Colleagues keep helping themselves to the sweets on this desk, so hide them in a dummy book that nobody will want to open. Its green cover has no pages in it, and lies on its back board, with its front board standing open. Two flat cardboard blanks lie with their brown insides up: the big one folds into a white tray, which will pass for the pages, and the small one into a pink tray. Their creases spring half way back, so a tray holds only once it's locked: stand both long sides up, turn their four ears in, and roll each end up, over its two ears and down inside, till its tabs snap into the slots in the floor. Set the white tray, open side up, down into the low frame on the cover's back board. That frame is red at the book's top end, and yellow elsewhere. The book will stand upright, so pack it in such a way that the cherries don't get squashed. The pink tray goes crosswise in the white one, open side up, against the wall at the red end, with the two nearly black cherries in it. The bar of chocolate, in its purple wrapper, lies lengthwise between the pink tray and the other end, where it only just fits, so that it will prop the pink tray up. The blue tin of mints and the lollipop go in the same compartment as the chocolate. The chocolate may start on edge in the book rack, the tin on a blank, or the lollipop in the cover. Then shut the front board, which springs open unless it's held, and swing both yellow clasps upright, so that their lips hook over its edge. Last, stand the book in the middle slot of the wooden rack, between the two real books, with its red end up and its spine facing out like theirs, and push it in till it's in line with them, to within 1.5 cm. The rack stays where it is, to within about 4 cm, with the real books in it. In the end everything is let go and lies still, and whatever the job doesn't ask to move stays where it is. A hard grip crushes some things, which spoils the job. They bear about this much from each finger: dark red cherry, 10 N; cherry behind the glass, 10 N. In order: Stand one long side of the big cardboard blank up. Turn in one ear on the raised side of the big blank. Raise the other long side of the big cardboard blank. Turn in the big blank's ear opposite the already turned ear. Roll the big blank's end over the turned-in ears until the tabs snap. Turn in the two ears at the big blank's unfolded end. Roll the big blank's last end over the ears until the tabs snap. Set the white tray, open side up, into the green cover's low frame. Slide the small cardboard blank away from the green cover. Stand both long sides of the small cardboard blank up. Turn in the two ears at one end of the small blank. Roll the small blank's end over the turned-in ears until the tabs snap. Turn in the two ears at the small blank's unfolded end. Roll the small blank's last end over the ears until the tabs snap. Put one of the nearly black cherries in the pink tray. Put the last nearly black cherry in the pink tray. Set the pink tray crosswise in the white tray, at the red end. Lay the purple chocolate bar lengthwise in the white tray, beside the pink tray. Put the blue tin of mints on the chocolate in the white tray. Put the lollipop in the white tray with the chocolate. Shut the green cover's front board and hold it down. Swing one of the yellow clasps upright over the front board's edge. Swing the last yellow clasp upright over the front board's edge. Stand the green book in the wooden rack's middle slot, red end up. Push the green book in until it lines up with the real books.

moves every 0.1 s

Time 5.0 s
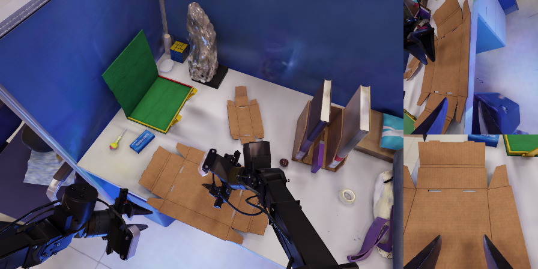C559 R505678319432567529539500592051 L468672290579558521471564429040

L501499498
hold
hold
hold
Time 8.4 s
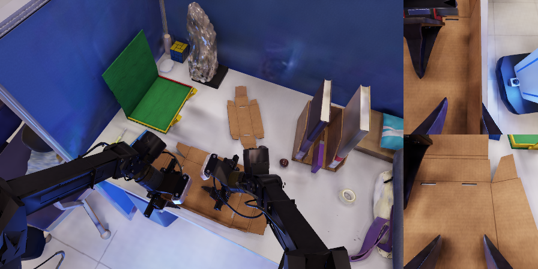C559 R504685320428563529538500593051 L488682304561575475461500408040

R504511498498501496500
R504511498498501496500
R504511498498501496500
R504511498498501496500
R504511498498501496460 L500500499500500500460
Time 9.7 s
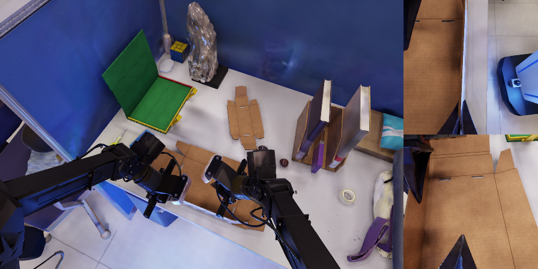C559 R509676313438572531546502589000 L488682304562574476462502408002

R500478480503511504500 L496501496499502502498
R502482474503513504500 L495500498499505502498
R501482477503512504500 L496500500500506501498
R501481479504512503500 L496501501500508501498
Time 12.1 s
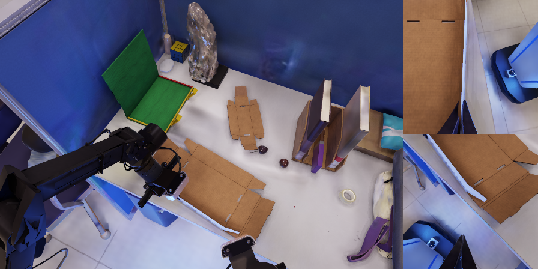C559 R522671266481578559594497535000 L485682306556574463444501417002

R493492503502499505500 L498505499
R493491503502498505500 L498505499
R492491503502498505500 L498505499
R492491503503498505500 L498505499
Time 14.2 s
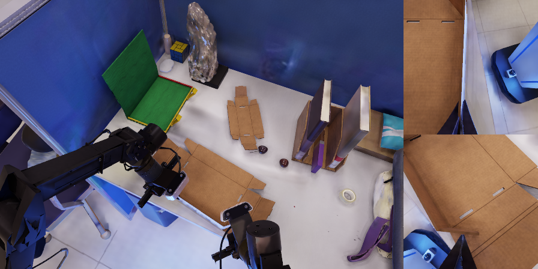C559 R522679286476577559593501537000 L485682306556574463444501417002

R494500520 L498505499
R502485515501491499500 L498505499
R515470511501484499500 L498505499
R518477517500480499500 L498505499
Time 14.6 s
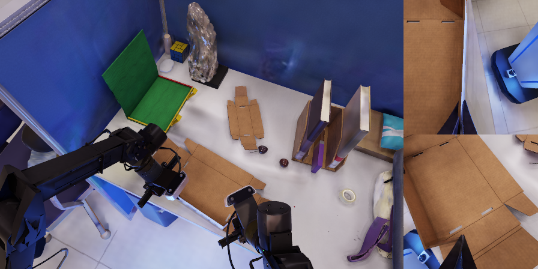C559 R525672295469575558588500547000 L485682306556574463444501417002

R514493522498478499500 L498505499
R506505514497483499500 L498505499
R506505516498483499500 L498505499
R508503524499481500500 L498505499
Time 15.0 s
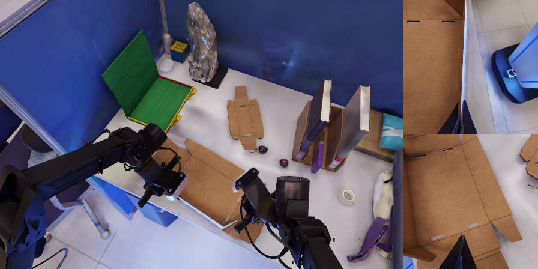C559 R530671304459576550576500564000 L485682306556574463444501417002

R508504519499484500500 L498505499
R507504518499484500500 L498505499
R507503523499481500500 L498505499
R506503518499484500500 L498505499
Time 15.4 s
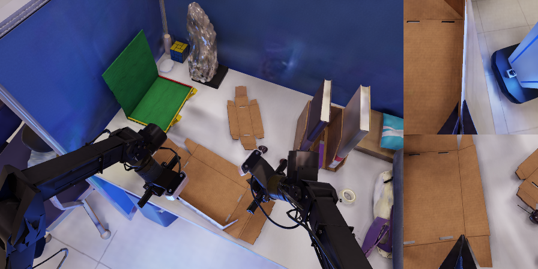C559 R533672314451576542564499576000 L485682306556574463444501417002

R507504516498484500500 L498505499
R507503521498481501500 L498505499
R506503516498484501500 L498505499
R507511512497486501500 L498505499
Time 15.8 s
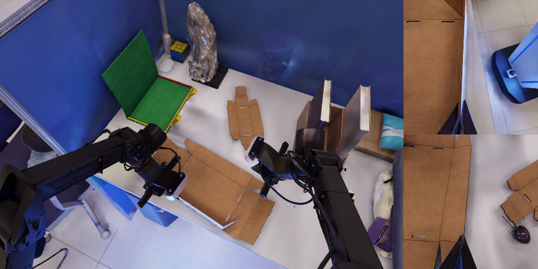C559 R538674325445577532548498588000 L485682306556574463444501417002

R506515517497485501500 L498505499
R502514510497488502500 L498505499
R499522499497493502500 L498505499
R498528499498497502500 L498505499
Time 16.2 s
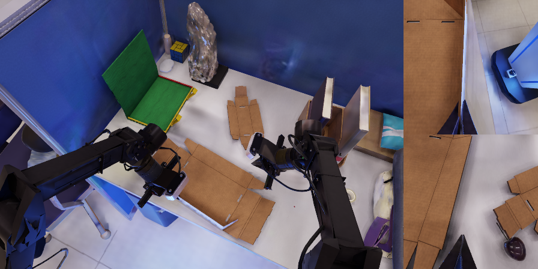C559 R540680331442577524537499593000 L485682306556574463444501417002

R498524501 L498505499
R493513491 L498505499
R488502482 L498505499
R486495480 L498505499
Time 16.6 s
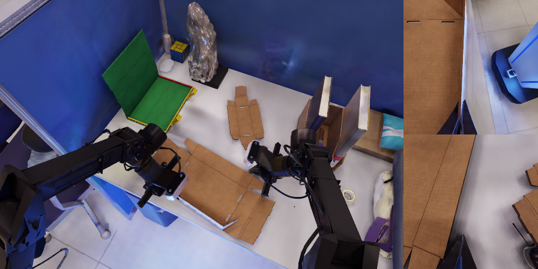C559 R538686327441577523537500593000 L485682306556574463444501417002

R485492481 L498505499
R487489481 L498505499
R484488478498499503500 L498505500
R482488476497499503500 L499505500
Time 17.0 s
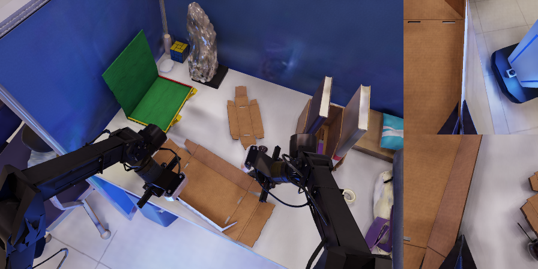C559 R537683324443577527538495592000 L485682305556573462443502418002

R481489473496498503500 L499505501500500503498
R498499483495498503500 L499505501
R516508494494498503500 L499505501
R516510496495499503500 L498505501
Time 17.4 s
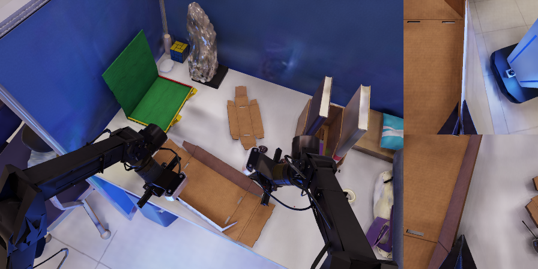C559 R537681321442577526537497593000 L485682305556573462443501418002

R517505488497499502500 L498505501
R516499483499498502500 L498505501
R506493479498498502500 L498505501
R496487479 L498505501
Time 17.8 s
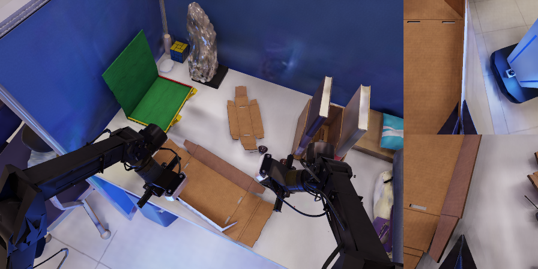C559 R545683317442578524538500592000 L485682305556573462443501418002

R482483483 L498505501
R478485487 L498505501
R477490493 L498505501
R478493499 L498505501
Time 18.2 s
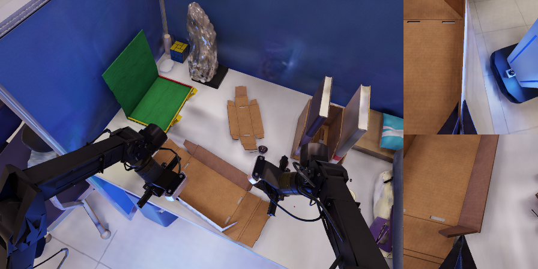C559 R538678313441577524537499593000 L485682305556573462443501418002

R498489495 L499505501
R517483488 L498505501
R518484488 L498505501
R519487485498498502500 L498505501
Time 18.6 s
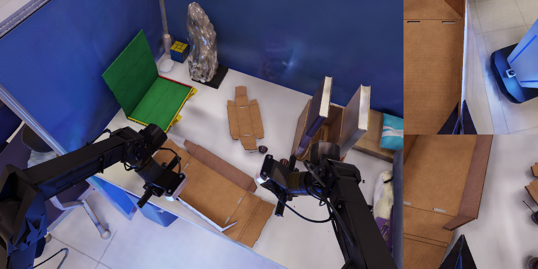C559 R544674312442578524538499593000 L485682305556573462443501418002

R518489482497496502500 L498505501
R519491482496497503500 L498505501
R517497482494497503500 L498505501
R510501483494496503500 L498505501
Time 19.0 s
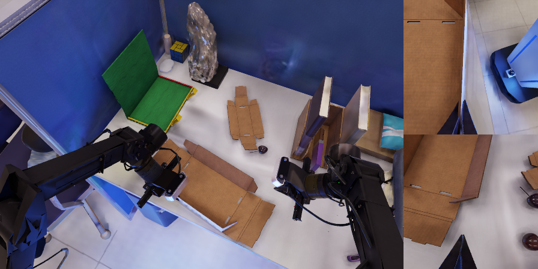C559 R552671308441578521536502593000 L485682305556573462443501418002

R507501484494496503500 L498505501
R506501486495496503500 L498505501
R505501488495497503500 L498505501
R503500489495498503500 L498505501
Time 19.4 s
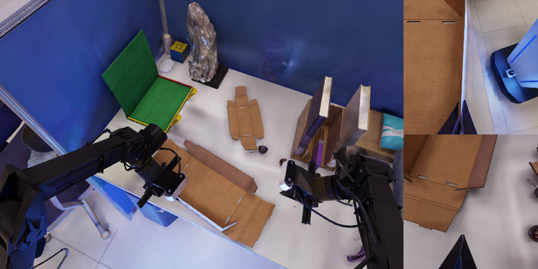C559 R555672305440578516533506594000 L485682305556573462443501418002

R502500489496498502500 L498505501
R503500489496498502500 L498505501
R504501490496498502500 L498505501
R503501490496498502500 L498505501
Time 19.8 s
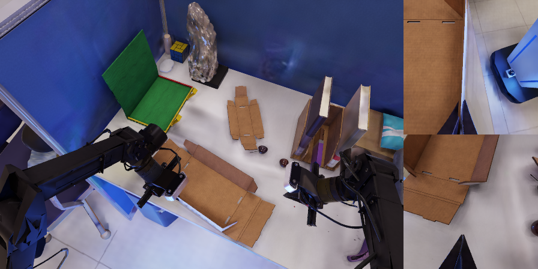C559 R558672303439578513531508595000 L485682305556573462443501418002

R500500492496498502500 L498505501
R497499493497499501500 L498505501
R496500494 L498505501
R497500494 L498505501
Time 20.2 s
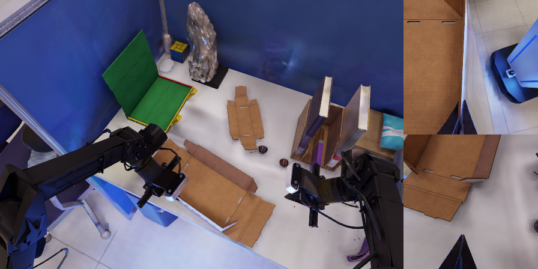C559 R558673303438578512530510595000 L485682305556573462443501418002

R498498495 L498505501
R497498495 L498505501
R498498497 L498505501
R499499498 L498505501
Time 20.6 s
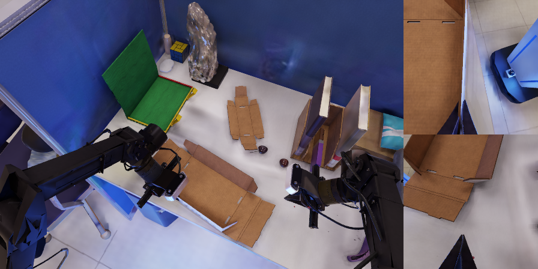C559 R558672302438578510530511595000 L485682305556573462443501418002

L498505501
L498505501
L498505501
L498505501
R500507497500500501540 L498505501
R500514495500500501540 L498505501
